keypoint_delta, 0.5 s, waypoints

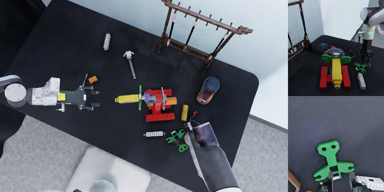R 156 969 31, -20 98 -4, -92 -20 -34, 30. L -182 778 181, 89 44 6, 7 -1 -100, 37. Camera 1029, 0 97 24, 100 0 0

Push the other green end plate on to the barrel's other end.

R488509495549496515547515493 L500500500500500496500500505
